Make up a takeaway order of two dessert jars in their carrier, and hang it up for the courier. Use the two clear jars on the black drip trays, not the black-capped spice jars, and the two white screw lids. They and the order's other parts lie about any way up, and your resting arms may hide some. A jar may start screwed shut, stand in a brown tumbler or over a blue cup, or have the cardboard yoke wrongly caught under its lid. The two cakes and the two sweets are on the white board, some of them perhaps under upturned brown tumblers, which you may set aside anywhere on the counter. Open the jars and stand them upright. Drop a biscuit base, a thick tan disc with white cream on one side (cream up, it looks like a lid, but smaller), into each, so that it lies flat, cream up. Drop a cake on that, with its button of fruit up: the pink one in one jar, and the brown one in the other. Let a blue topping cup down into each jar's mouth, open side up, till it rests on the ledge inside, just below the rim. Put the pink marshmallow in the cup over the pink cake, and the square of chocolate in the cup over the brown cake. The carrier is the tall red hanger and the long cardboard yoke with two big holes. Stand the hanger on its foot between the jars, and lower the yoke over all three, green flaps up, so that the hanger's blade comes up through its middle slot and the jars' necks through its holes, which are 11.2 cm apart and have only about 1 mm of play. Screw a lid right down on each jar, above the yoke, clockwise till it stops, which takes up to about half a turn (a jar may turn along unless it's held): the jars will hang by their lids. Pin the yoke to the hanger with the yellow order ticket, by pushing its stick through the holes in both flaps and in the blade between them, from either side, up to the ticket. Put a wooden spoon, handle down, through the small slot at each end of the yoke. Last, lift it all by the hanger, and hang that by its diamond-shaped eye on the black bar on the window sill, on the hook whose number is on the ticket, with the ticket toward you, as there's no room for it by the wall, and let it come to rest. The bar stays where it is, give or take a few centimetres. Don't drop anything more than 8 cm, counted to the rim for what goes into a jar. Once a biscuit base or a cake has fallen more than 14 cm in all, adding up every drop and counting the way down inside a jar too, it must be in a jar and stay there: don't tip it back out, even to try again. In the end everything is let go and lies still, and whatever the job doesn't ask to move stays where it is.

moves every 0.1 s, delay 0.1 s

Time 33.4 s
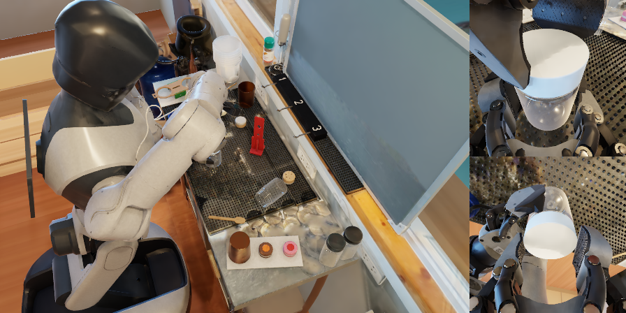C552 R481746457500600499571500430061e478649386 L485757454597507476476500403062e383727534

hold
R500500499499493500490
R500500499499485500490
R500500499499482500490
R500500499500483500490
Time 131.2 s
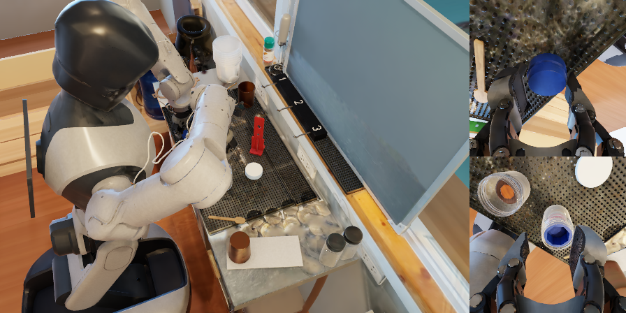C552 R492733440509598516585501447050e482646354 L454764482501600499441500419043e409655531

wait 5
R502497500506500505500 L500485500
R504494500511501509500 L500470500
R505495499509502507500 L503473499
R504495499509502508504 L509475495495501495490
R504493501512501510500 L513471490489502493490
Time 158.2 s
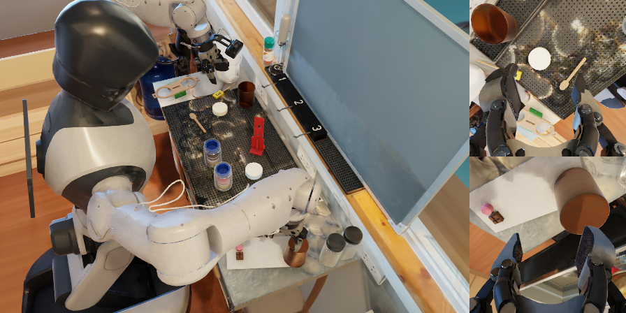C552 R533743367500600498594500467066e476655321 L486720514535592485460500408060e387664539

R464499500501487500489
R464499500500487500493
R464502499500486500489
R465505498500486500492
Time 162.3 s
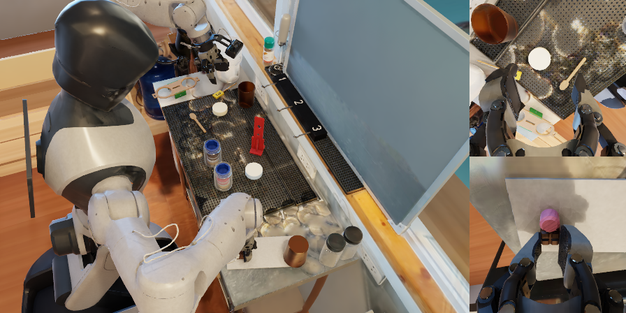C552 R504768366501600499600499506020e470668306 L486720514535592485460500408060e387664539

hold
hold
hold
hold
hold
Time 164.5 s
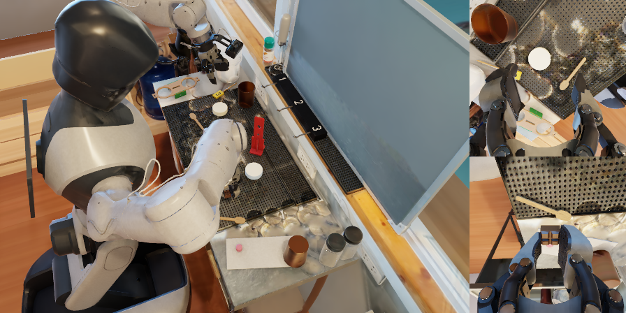C552 R494740405501600499596499529020e478647335 L486720514535592485460500408060e387664539

R491495535500494500490
R491497535500493500490e511501530
R490498535500493500490e512504529
R489500534500493500490
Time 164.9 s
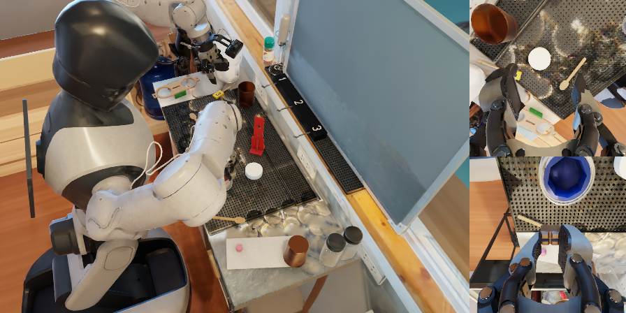C552 R490738419501600499593499537020e480645347 L486720514535592485460500408060e387664539

R490501535500493500490
R490502535500494500490
R489502535500494500490
R488503536500493500490e507509532
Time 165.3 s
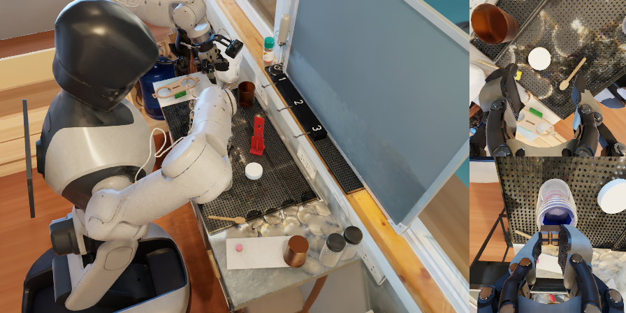C552 R487738432502600499589499545020e483646359 L486720514535592485460500408060e387664539

R489503536500493501490e507511532
R490503532500494501490
R491502527500495500490
R492502521500495500490
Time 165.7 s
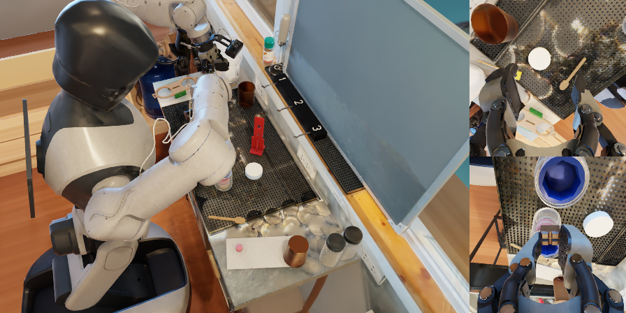C552 R483738445501600500586499552020e484649370 L486720514535592485460500408060e387664539

R495502512500497500490
R497502510500498500490
R497501511
R496501511499497500490
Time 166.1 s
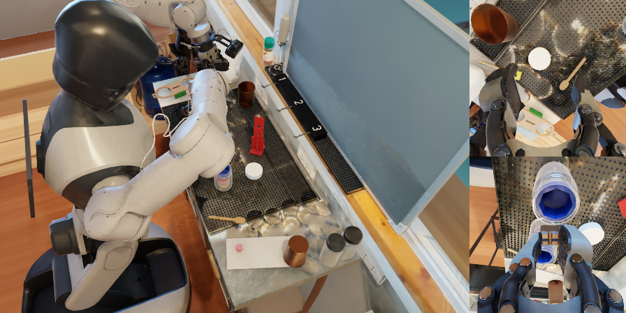C552 R482739450501600500584499555020e484650376 L486720514535592485460500408060e387664539

R496501509
R496501507
R497501506500498500490
R497501506
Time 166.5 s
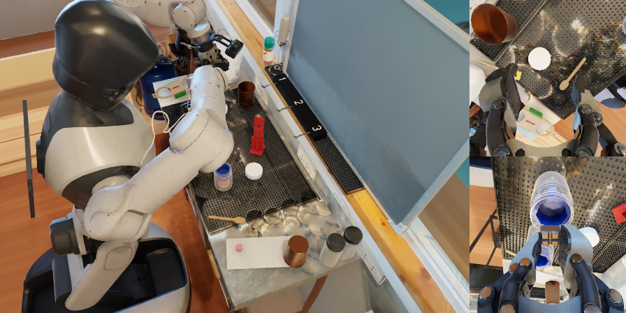C552 R481739454501600499582499557020e483651379 L486720514535592485460500408060e387664539

R498501506
R498501506
R498501504
R498501502
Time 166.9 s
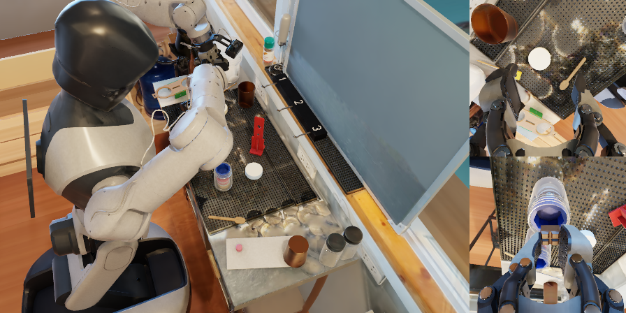C552 R481739456501600500582499557020e483651381 L486720514535592485460500408060e387664539

R498501500
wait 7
R499503500
R498505500
R498507501500499500490
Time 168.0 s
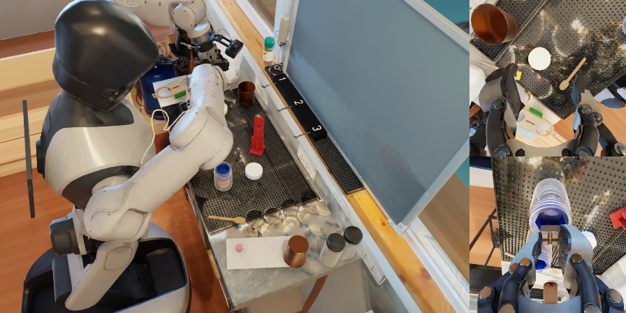C552 R480739456501600499582499558020e483651382 L486720514535592485460500408060e387664539

R499506501
R499506500
R500506500
R500505501
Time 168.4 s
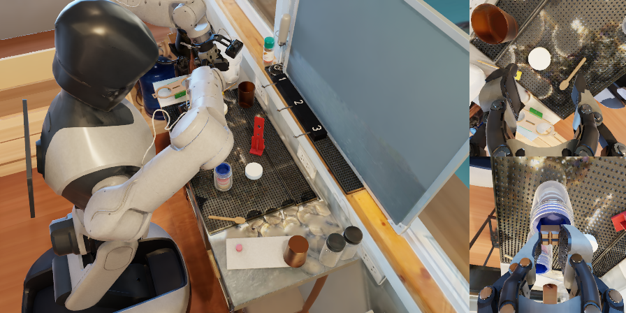C552 R479742456501600499581499558020e483652382 L486720514535592485460500408060e387664539

R500503501501500500514
R501501501501500500508
R501500500500500501505
hold
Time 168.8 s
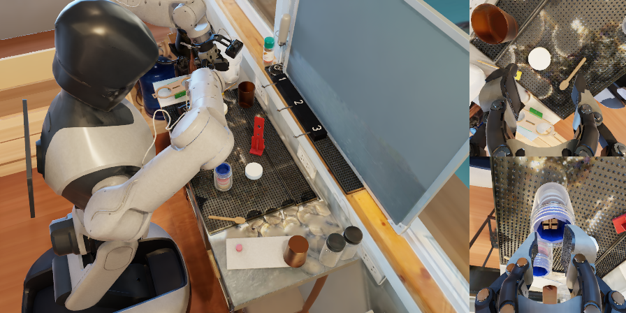C552 R479743456501600499581499559028e483652383 L486720514535592485460500408060e387664539

hold
hold
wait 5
R500485500
R501469500
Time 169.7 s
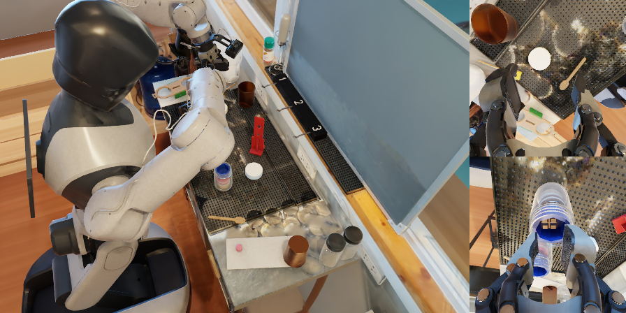C552 R479742455500600499581501559028e483652382 L486720514535592485460500408060e387664539

R506460488501504496506
R510460473500507494506
R512465464499508493510
R513468463499508493507
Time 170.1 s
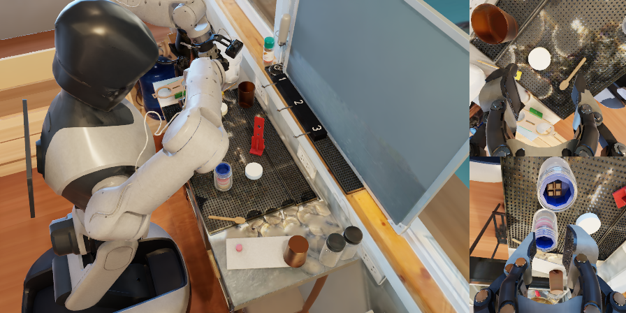C552 R481728448505600497585498553034e480646374 L486720514535592485460500408060e387664539

R511476464499507495509
R510482468500507496506e480481471
R510488468499507496500e479482474
R511490468499506496500
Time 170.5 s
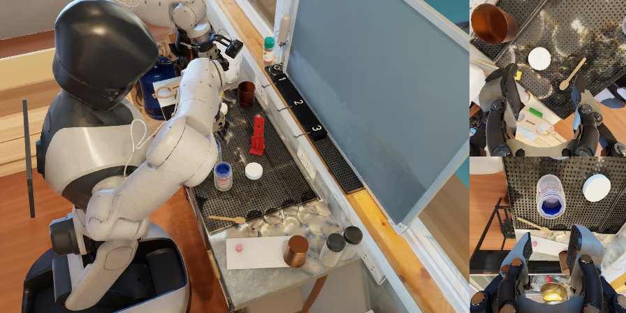C552 R486720434510599494589493544043e475639361 L486720514535592485460500408060e387664539

R510494467500506498500
R510497466500507498500
R510498466499506498500e485494474
R510498466499505499500e483493475
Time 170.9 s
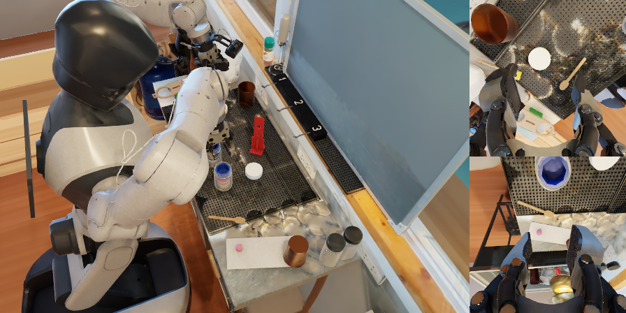C552 R490718421513599492593491536043e471637350 L486720514535592485460500408060e387664539

R510498467501505500500
R510499468501505500500
R509500467501505501500
R509500466501504501500e486502473
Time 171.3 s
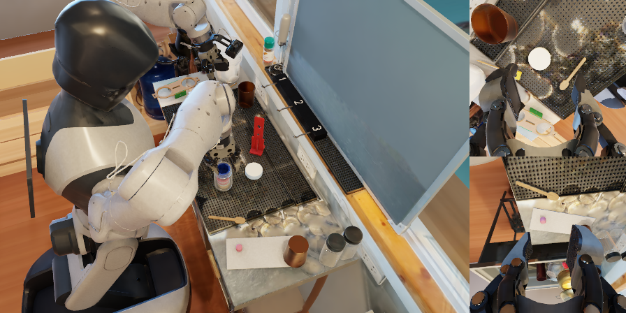C552 R494718407512599491595492530043e467637339 L486720514535592485460500408060e387664539

R510504467502504501500e485502475
R510507469502504501500
R508515473502503502500
R506521476502502502500
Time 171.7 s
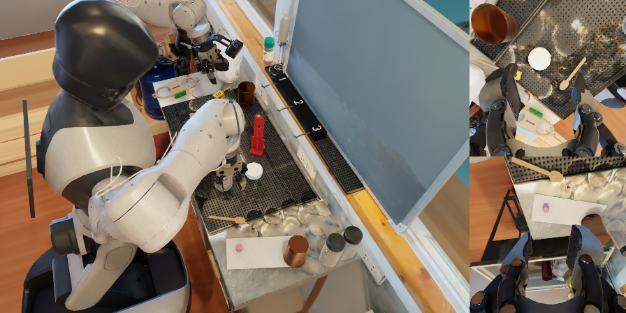C552 R498721394509599491597493525043e464640329 L486720514535592485460500408060e387664539

R504526480503501502500e499510483
R503529483503501502500e500510486
R503529483502501502500
R503530484502501503500
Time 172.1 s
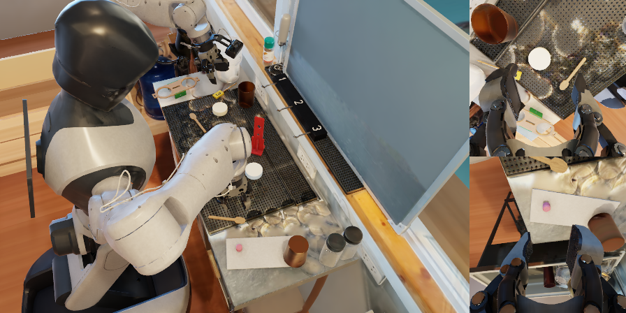C552 R501731385507600494597494523043e464645321 L486720514535592485460500408060e387664539

R502531485502501503500
R502531485503501503500
R500519492
R499517493
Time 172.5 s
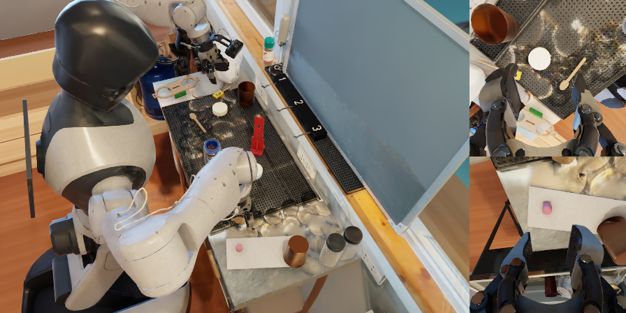C552 R502742379504600496598497522043e467652315 L486720514535592485460500408060e387664539

R502518492
R500519492502500502500
R500511497e503513492
R500509497
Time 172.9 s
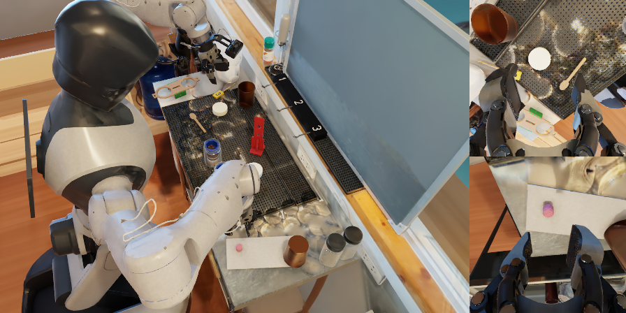C552 R503749375503600497598498522043e469657312 L486720514535592485460500408060e387664539

R502509496
R501510495
R500508497501500501500
R500506499
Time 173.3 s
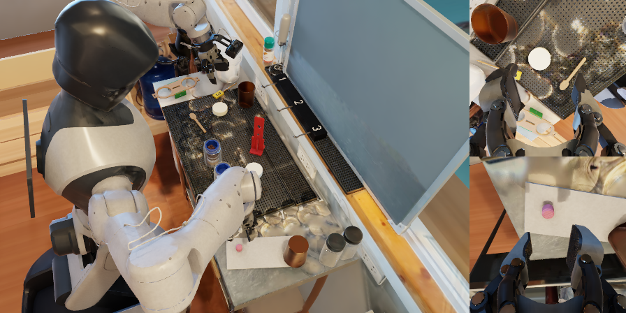C552 R504752373502600498598498522043e469660310 L486720514535592485460500408060e387664539

R501505499
R501505499
R500506499
R500505499
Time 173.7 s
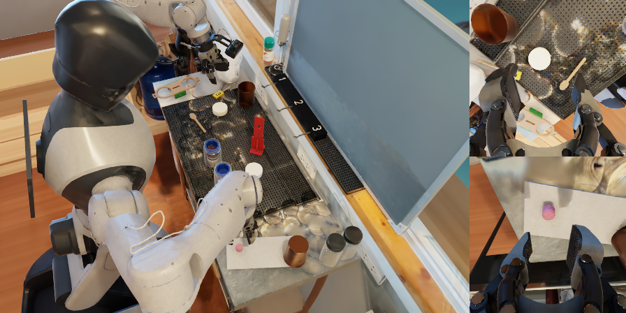C552 R504754372502600498598499522043e470662309 L486720514535592485460500408060e387664539

R500503500
hold
hold
hold
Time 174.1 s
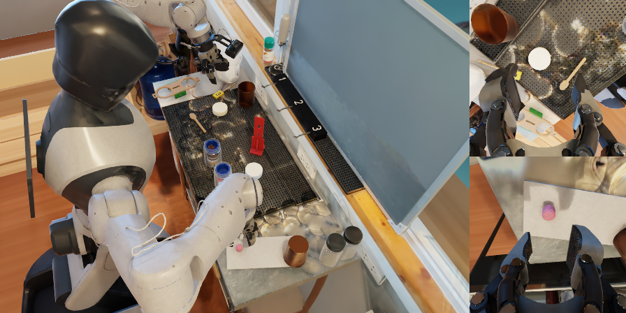C552 R504755372502600498598499521043e470663308 L486720514535592485460500408060e387664539

hold
hold
hold
R499510501
R499517501501500501500
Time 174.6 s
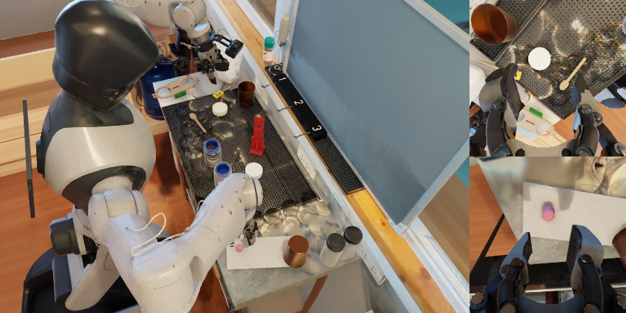C552 R504756372502600499598498522043e470663308 L486720514535592485460500408060e387664539

R497518500
R499514500
R500512500
R500510500
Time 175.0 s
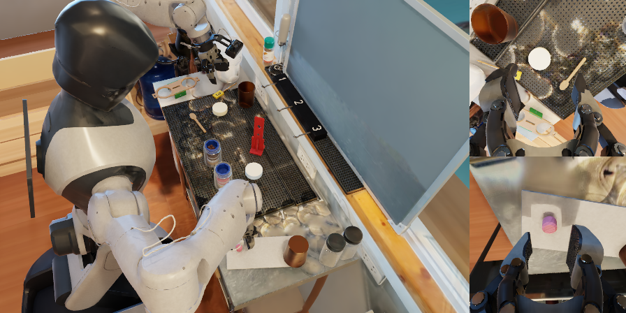C552 R504762372501600499598499522043e472666309 L486720514535592485460500408060e387664539

R500506500
R501504501
R501504501
R501505500
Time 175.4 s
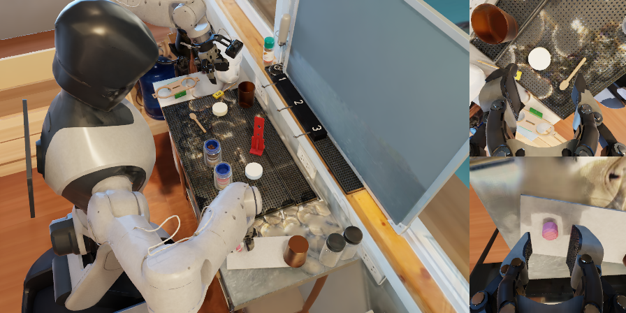C552 R503765372500600499598500522043e474667309 L486720514535592485460500408060e387664539

R501505500
R501506501
R501503501
R501501500500499500460e501505498
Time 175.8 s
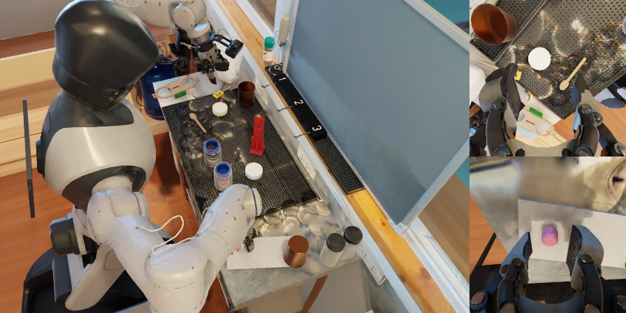C552 R503767372500600499598500522043e474667310 L486720514535592485460500408060e387664539

R502499500500499499460e500504498
R502500499499500499470
R501499499499500500482
R501499499499500500482
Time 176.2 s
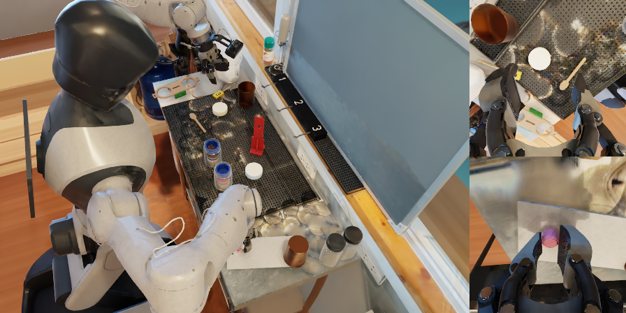C552 R503768373501600500597499522019e475668309 L486720514535592485460500408060e387664539

R501499499499501500482
hold
R501499498
R502499498
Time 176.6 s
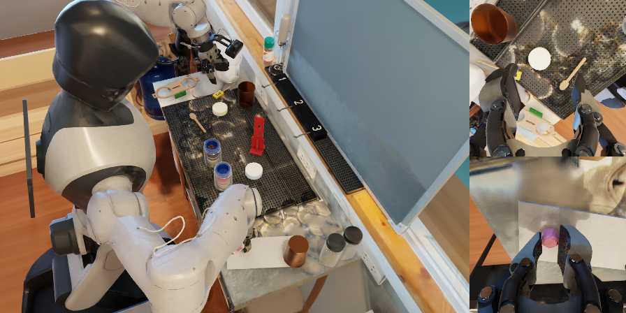C552 R503768373500600500598500522019e475668310 L486720514535592485460500408060e387664539

R502499499
R501499499
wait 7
R501484500
R501467499
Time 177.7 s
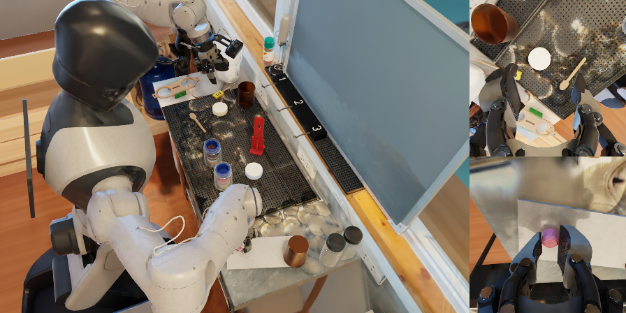C552 R503767372500600499598500522019e474667310 L486720514535592485460500408060e387664539

R502455506
R500451513e487482502
R499452523500500497490e493476512
R497456531501501498490
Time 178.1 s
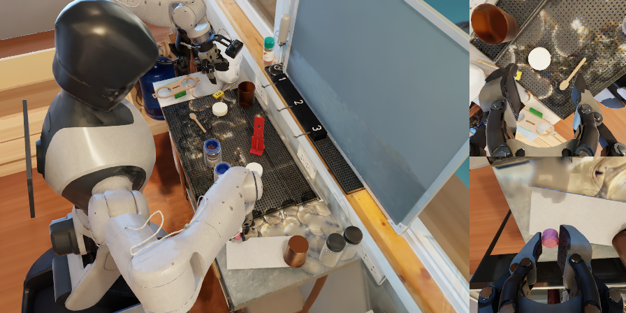C552 R502749376499600499598501521019e470661310 L486720514535592485460500408060e387664539

R496470532500501498490
R497483531499502498490
R493494534
R493499535500501500490
